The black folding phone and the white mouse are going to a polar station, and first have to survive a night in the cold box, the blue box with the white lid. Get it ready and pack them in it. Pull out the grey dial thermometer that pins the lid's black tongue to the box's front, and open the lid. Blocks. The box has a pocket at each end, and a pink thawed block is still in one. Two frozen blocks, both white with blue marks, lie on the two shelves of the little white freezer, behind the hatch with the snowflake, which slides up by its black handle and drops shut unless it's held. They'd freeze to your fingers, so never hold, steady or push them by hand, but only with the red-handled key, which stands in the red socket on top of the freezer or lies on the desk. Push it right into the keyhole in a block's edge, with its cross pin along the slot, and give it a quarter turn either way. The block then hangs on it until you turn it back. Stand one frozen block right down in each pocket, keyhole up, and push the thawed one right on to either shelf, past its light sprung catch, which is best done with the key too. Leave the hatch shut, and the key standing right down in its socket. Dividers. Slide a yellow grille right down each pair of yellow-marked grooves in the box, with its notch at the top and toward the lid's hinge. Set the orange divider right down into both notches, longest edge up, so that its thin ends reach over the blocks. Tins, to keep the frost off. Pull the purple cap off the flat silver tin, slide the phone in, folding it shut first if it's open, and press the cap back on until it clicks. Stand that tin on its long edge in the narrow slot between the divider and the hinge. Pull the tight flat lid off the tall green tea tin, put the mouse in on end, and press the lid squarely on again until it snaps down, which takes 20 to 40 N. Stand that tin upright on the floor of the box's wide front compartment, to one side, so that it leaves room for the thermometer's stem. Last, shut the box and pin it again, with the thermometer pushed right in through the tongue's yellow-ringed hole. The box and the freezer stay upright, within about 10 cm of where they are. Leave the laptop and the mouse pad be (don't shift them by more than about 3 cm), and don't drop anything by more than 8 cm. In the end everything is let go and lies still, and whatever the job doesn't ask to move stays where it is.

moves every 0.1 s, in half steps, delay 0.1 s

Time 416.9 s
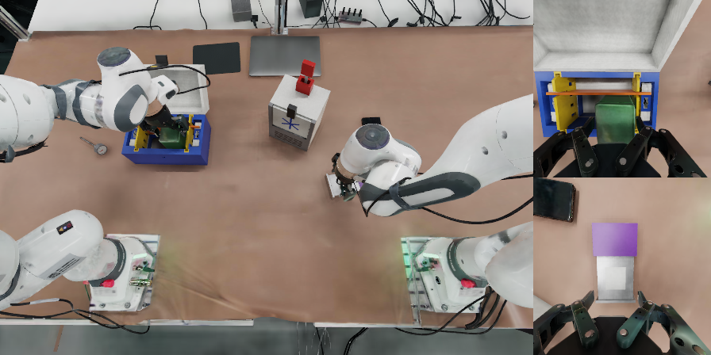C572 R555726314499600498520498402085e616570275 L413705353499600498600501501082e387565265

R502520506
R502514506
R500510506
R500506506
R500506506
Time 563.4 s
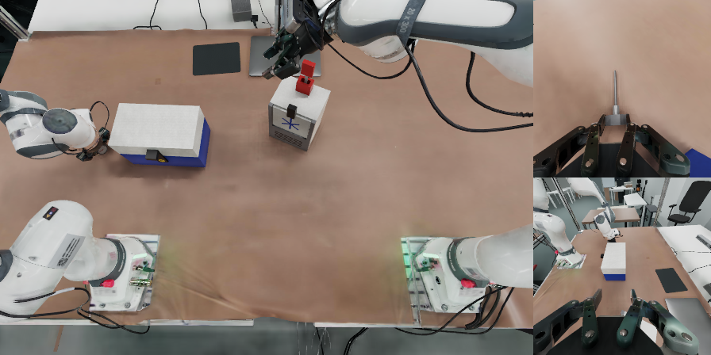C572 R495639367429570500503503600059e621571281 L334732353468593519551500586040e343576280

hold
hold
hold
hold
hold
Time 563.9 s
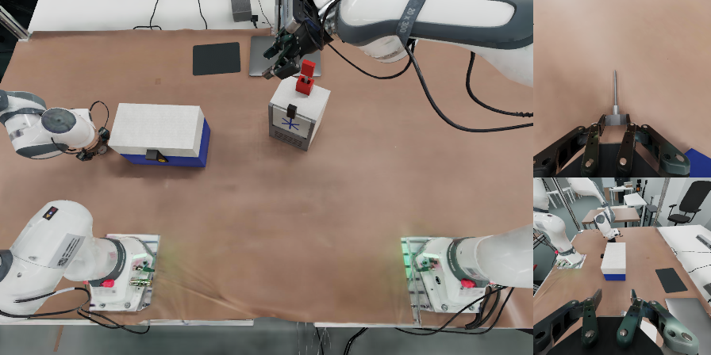C572 R495639367429570500503503600059e621571281 L334732353469593519551500586040e343576279

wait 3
L499464496
L498430494499500503490
L485416471485500513490
L471412446472502525490
L466426423463504535490
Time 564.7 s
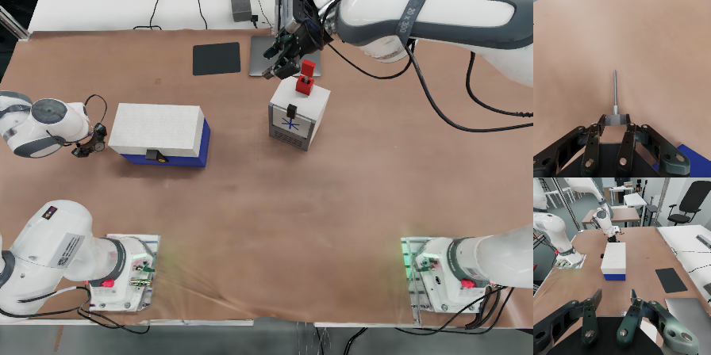C572 R495639367429570500503503600059e621571281 L334725353470594515551503586040e350572277

L464440411457504538490
L470448409456504541490
L476452415456506539490
L487446424456510541490
L495440430458514540490
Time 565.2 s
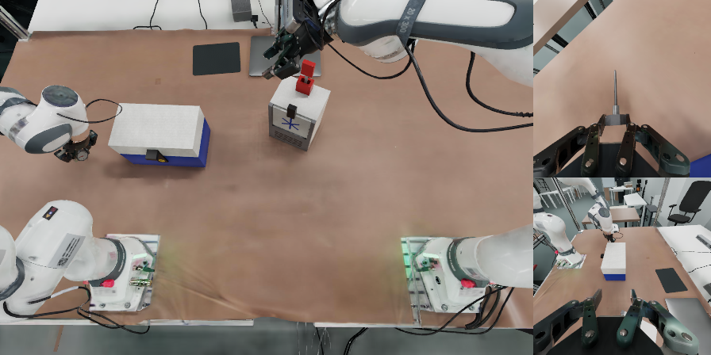C572 R495639367429570500503503600059e621571281 L328716338451587490549536579040e369566271

L508430437461518542490
L515422441463520543490
L527414446466524544490
L537408449468528545490
L554404452471532547490
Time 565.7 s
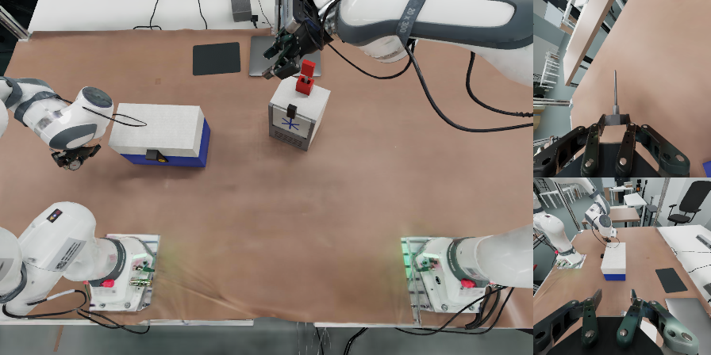C572 R495639367429570500503503600059e621571281 L331706326432569476545565561040e381565267

L566400455473534548490
L574410462479532542490
L574420469484532536490
L573430473485528532490e550510424
L551446482491522524490e528506447
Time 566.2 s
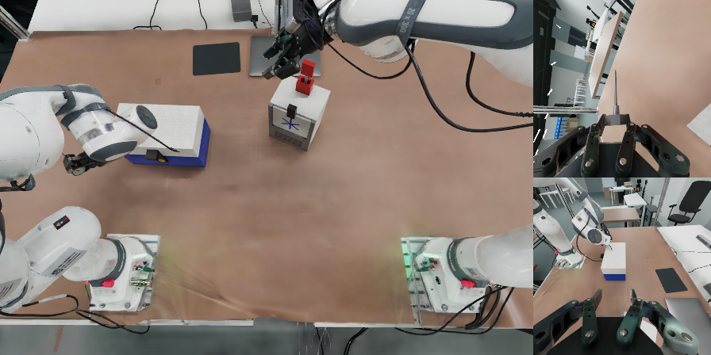C572 R495639367429570500503503600059e621571281 L345693318415548479538583540040e397566256

L555462483491518518490
L567476479489516512490
L580480473488518510490
L569482481490516509490
L576490483493516504490
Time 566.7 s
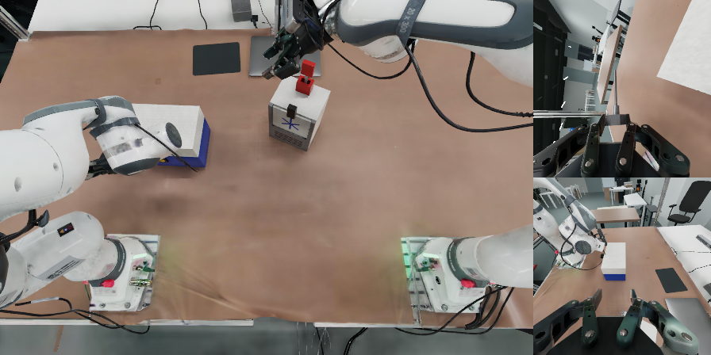C572 R495639367429570500503503600059e621571281 L357689312409540486535589530040e400567249

L580500481492514500490
L589508477491514497490
L576506483492512496490
L577518478493512492490
L580530475495512489490e478492524
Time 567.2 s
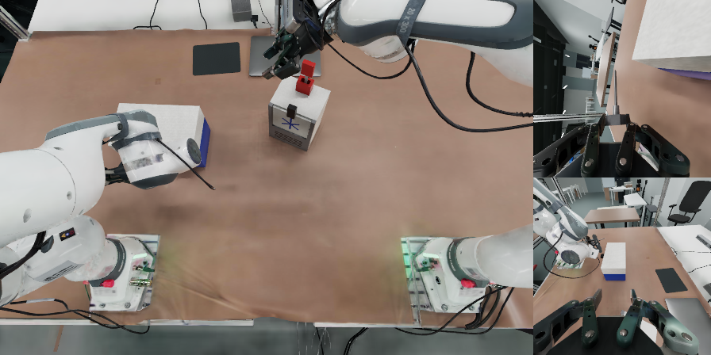C572 R495639367429570500503503600059e621571281 L369691307409541492538590523040e401568246

L587540469493514485490e477492528
L576536476496512487490
L574544475498516482490
L576552474502520479490
L577560470505524475490
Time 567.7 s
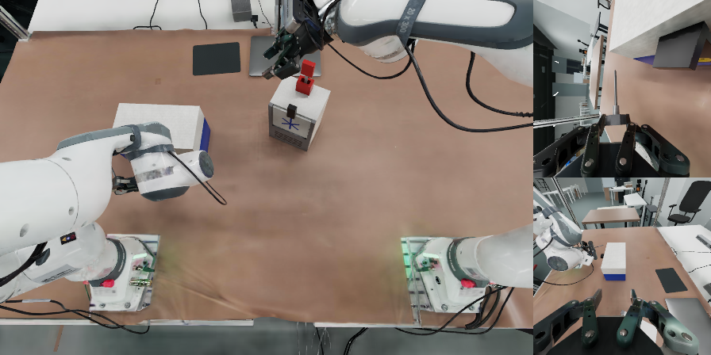C572 R495639367429570500503503600059e621571281 L381698303413549497548586516040e400567245

L570562470509534476490
L563560472514540477490e487504443
L551552482521546481490e484508428
L543540491526548483490
L534528502529550487490
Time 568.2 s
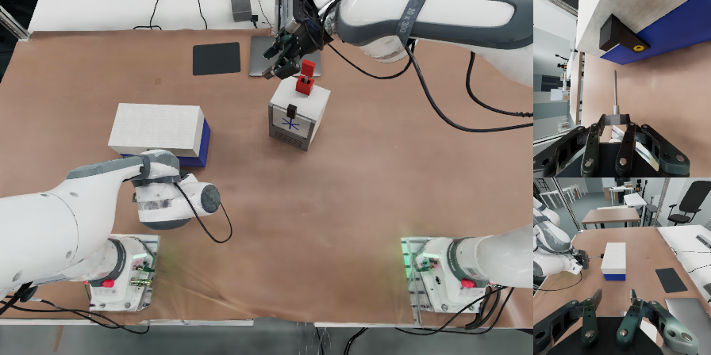C572 R495639367429570500503503600059e621571281 L394711297424563516564576506040e398568239

L529520512532552490490
L521512527530544495490
L514506538525532499490
L512504540518522498490
L511506536512514498490
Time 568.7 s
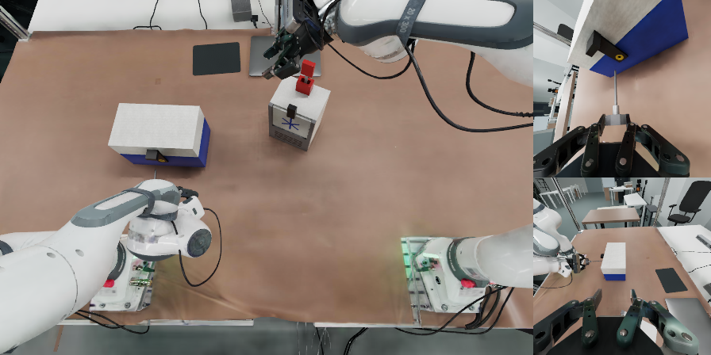C572 R495639367429570500503503600059e621571281 L398716296434563541569572499040e397570228

L512508532510512497490e520500517
L511508528510510497490e519500519
L513510523509510495490
L514510517507510496490
L514508510505508496490
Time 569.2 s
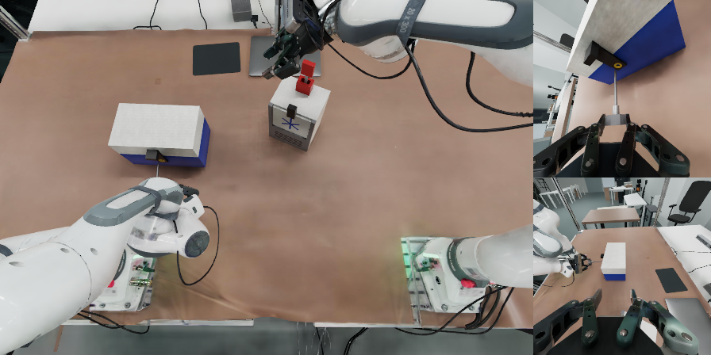C572 R495639367429570500503503600059e621571281 L398717302437561548569572499040e401571228

L513504509505506496490
L513502507505506496490
L514500506505506496490
L513500507506506498490
L513500507506506498490
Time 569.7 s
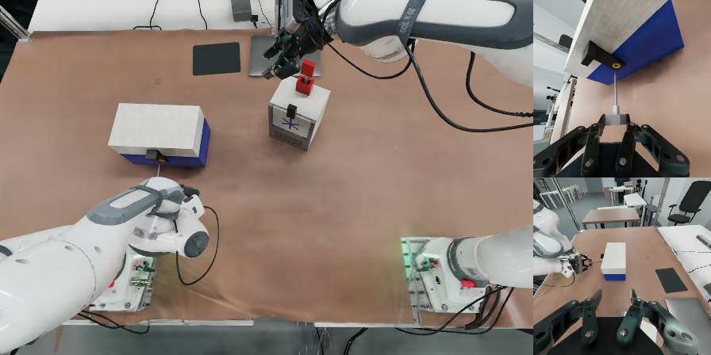C572 R495639367429570500503503600059e621571281 L398718302438561549569572498040e402571228

L512500505503504497490
L509500501
L506500500
L504500499
hold
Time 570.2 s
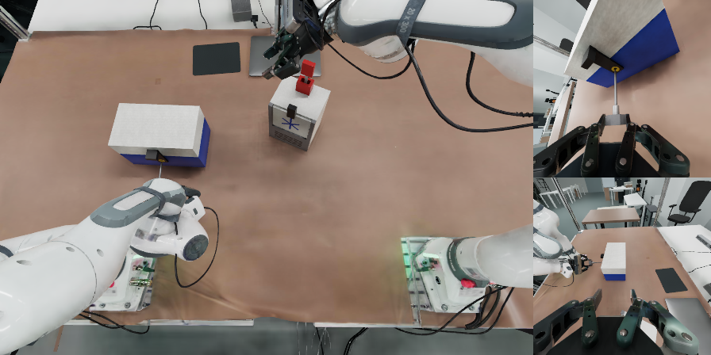C572 R495639367429570500503503600059e621571281 L399718303440561552570571498040e403571228

hold
hold
L503500497
L503500495
L503502495
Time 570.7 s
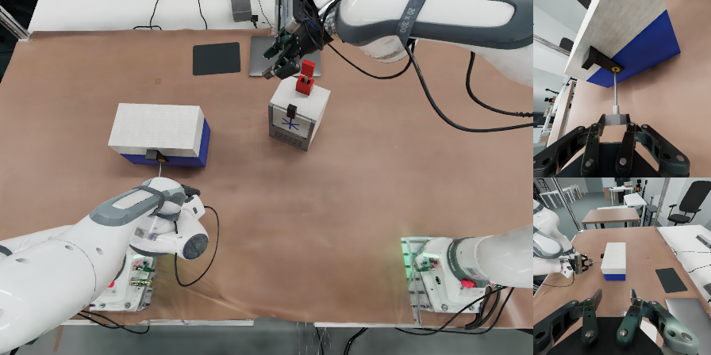C572 R495639367429570500503503600059e621571281 L399718304440561551570571498040e402571228

L503502495
hold
hold
hold
hold
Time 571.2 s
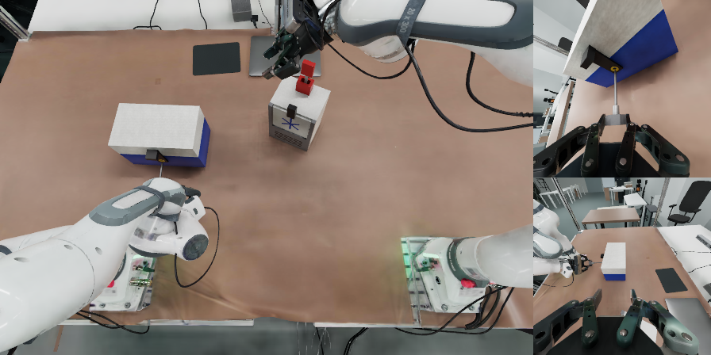C572 R495639367429570500503503600059e621571281 L400719303440562551571571497040e402571229

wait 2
L492498502501502502490
L489500504500506500490
L483500505498508501490
L478502505497508499490
L480502502497506499490
L484506496
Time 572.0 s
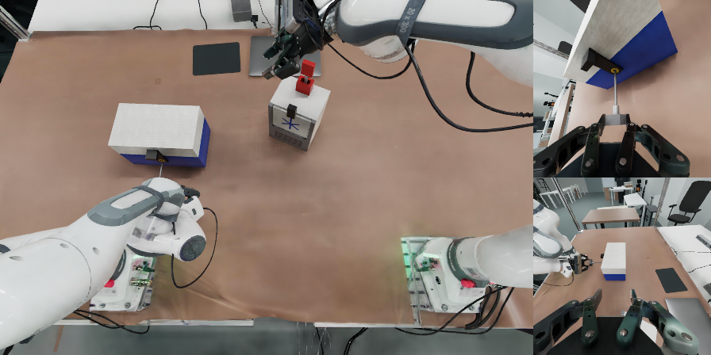C572 R495639367429570500503503600059e621571281 L399718304441561553570572495040e401571229

L489508493
L492508494
L492506496
L491504497
L492504496
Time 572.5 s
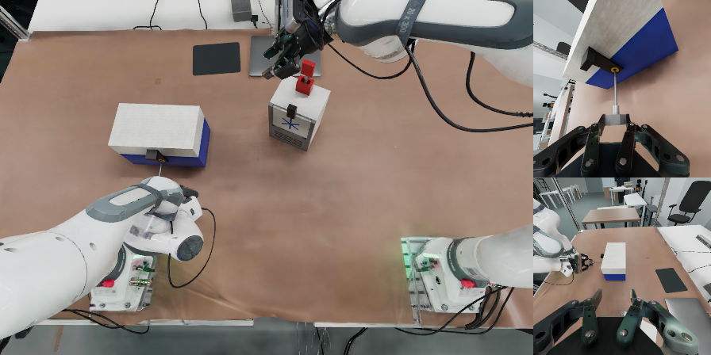C572 R495639367429570500503503600059e621571281 L398718304442562553570571493040e400570231

L495504497
hold
hold
L498500507
L499498511
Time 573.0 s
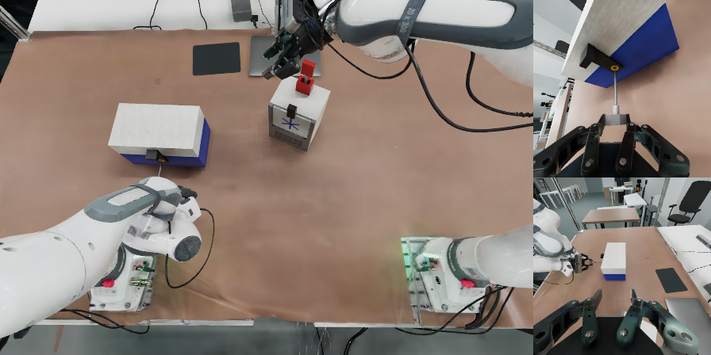C572 R495639367429570500503503600059e621571281 L397719304442563552571570493040e400570231

L499500517
L498500521
L499500523
L501500525e515500521
L504498526e513500523
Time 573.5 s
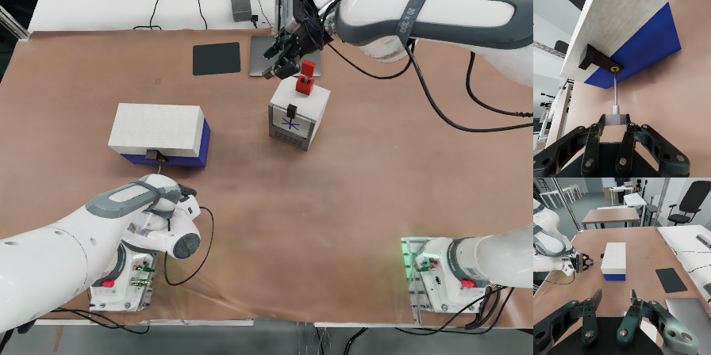C572 R495639367429570500503503600059e621571281 L397719305443563552571570493040e401570232

L506498527
L510500524
L511500522
L512500517
L510498514e507498521
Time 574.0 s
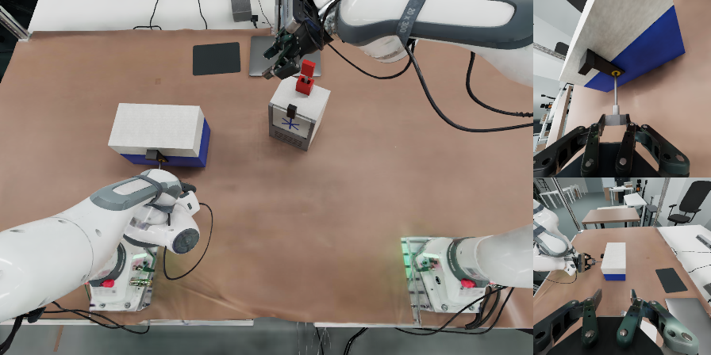C572 R495639367429570500503503600059e621571281 L396719309443563553571571493040e402570234

L509498510e504498520
L511498507
L510498505
L510498505
L508498506
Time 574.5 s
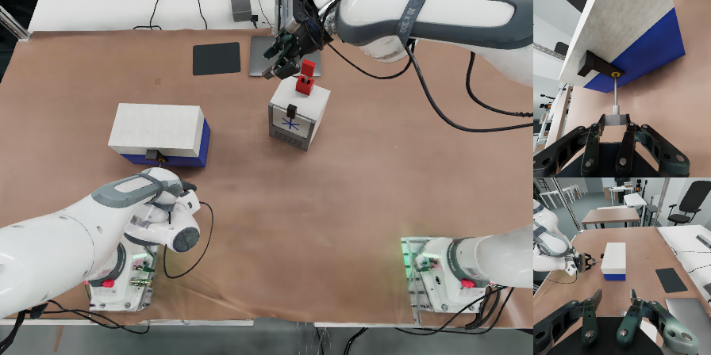C572 R495639367429570500503503600059e621571281 L397719309443563553571570493040e403570235

L506498505
L505498503
L504498501
hold
L505500522
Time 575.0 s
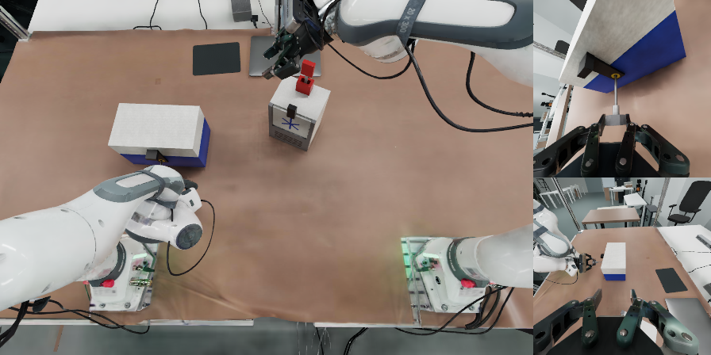C572 R495639367429570500503503600059e621571281 L397719310442563552571570494040e403570237

L505500542
L506502561
L508502573
L505502555
L505502555e540518502
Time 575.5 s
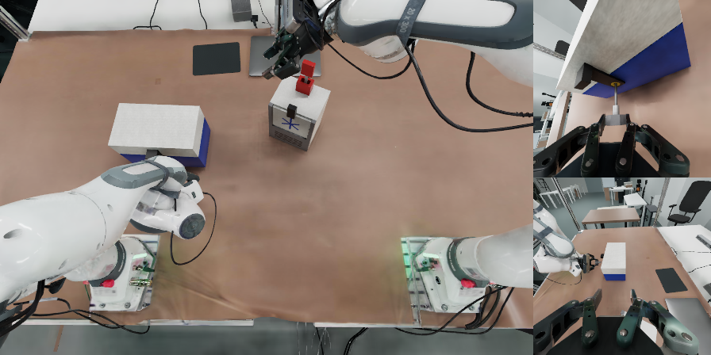C572 R495639367429570500503503600059e621571281 L398719317441563551571570495040e407570241

L503500551e542520493
L503502549501506502490
L502502539501506502490
L501502537501506502490
L502500533501508502490
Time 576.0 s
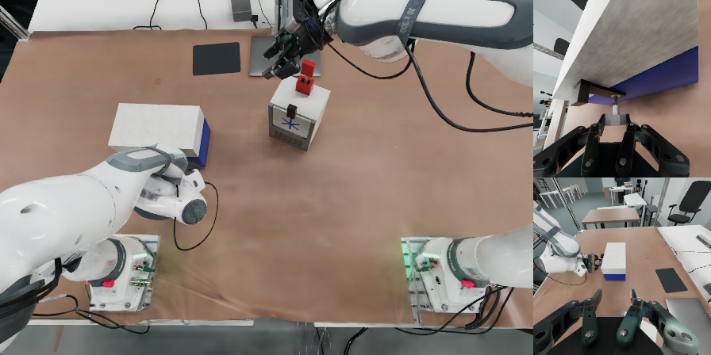C572 R495639367429570500503503600059e621571281 L398720324441563550572570496040e410571245

L502500533501508502490
L502502533501508502490
L502502533501508504490e535520491
L502502533501508504490e534518494
L501502529499506503490
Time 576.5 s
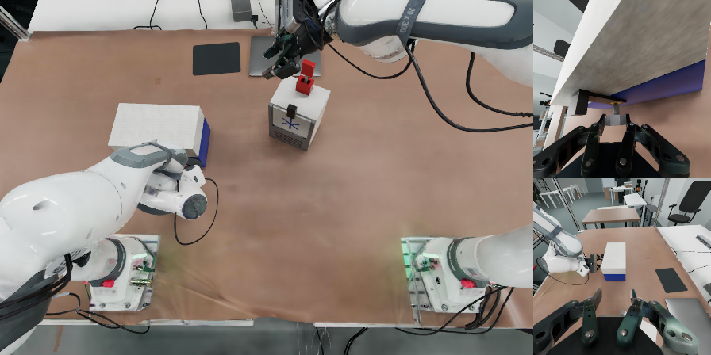C572 R495639367429570500503503600059e621571281 L399719328442563551571570495040e413572246

L503502522
L503502518
L503500518
L503500518
L503500518
L503500518
L503500518
L503500518
L503500518
L503500518
L503500518
L503500518
L503500518
L503500518500506500517
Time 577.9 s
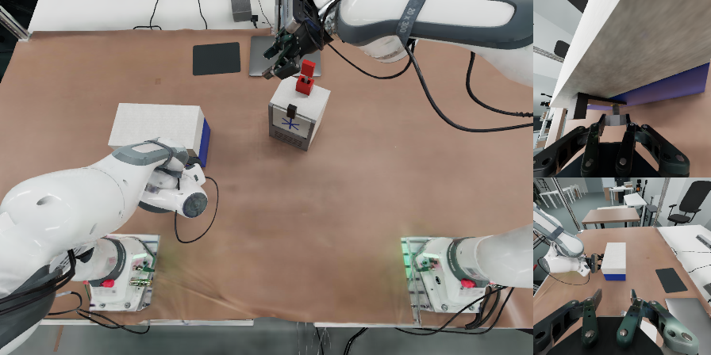C572 R495639367429570500503503600059e621571281 L398720329441563551571570495040e413573247

L503500518500506500517
L503500518500506500518
L501500516500504500512
L491500511
L488500508
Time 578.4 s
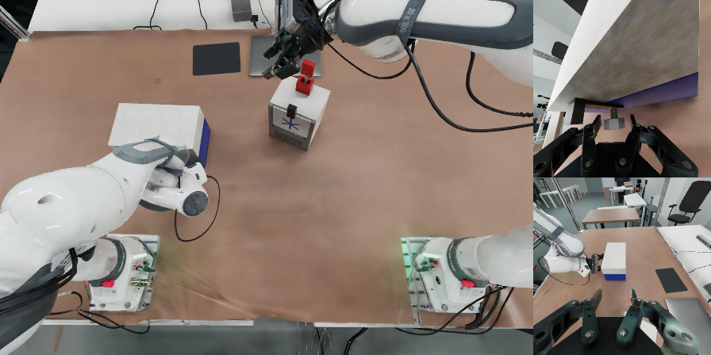C572 R495639367429570500503503600059e621571281 L400720330443564552572569494057e414573247

L489500504
L492500500
L493498498
L496498499
L496498499
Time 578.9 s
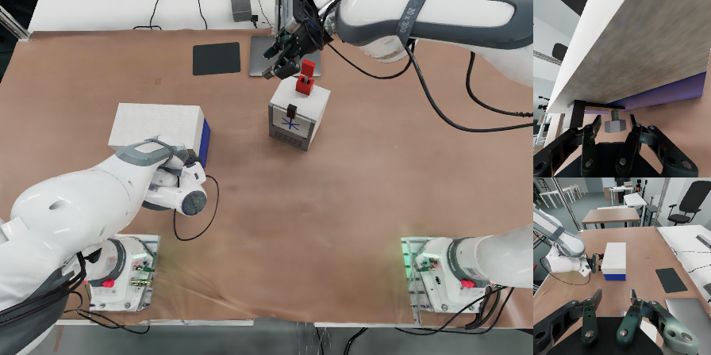C572 R495639367429570500503503600059e621571281 L399720331443563553571570493057e415574245

L494498494
L493498490501496502500
L495498489
L495498489
L509482468
L523464447501494502500
L531462432
L533476417493494498500
L521496414489494497500e409462530
L504508419485494498500e436474524
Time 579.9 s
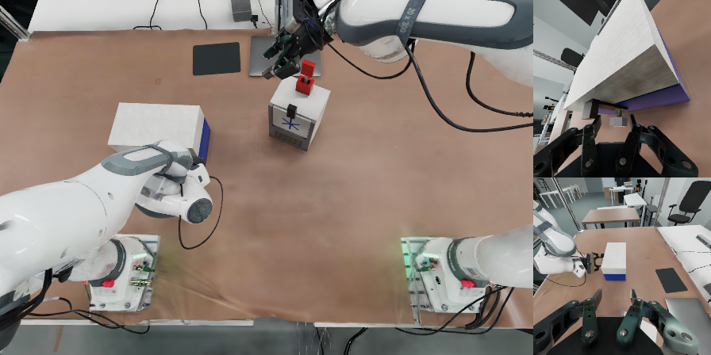C572 R495639367429570500503503600059e621571281 L404712329442559557570571498057e407570242

L495512428485494500500
L491512438488494502500
L489510445490494503500
L489508451491494505500
L486504454493496504500
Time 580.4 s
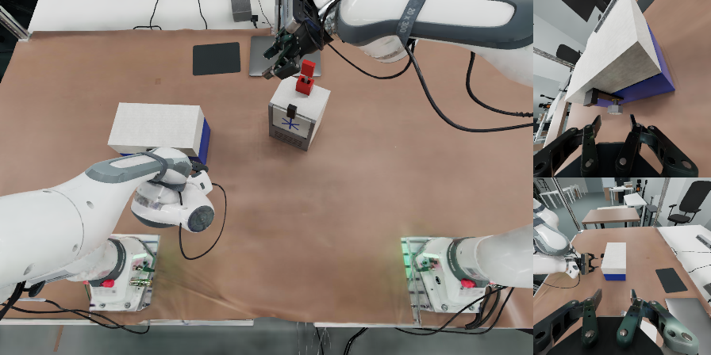C572 R495639367429570500503503600059e621571281 L408711321444562554572569496057e400568240

L485502459494496506500
L483502465495496506500e487496498
L479502473496496508500
L478506475495496506500
L476508476495496506500
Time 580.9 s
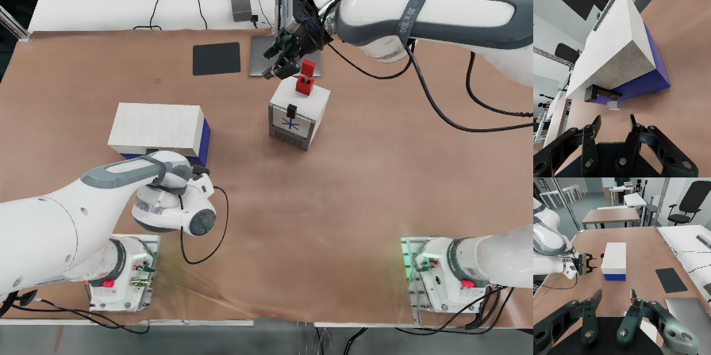C572 R495639367429570500503503600059e621571281 L409710319444563554573569495057e398568238

L478508475495496506500
L478508475495496506500
L480508477495498506500
L488508483
L495506489
